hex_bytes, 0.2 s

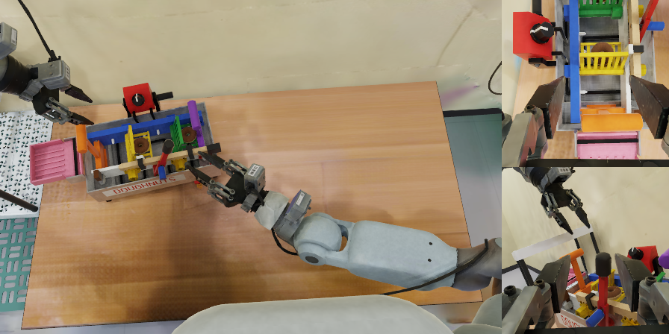R -112 727 313, -84 -13 52, 48 26 84, 42. L -345 703 418, 47 88 10, 22 -1 -98, 55. Camera 965, 0 92 38, 100 0 0

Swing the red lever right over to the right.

82F7F37E080080080094A800800800800800800728
